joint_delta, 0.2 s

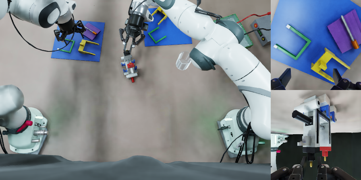R joints 46 76 -23 -41 77 59 48, 343 35 146, -93 27 -26, -27 -96 0, 25. L joints 20 14 -44 -138 4 143 -50, 420 317 88, -14 -9 -99, 41 -91 2, 88. Camera -172 1 1146, 29 0 -96, 1 -100 1

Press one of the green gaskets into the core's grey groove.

R500500500500500500500501 L471484538481534519357501
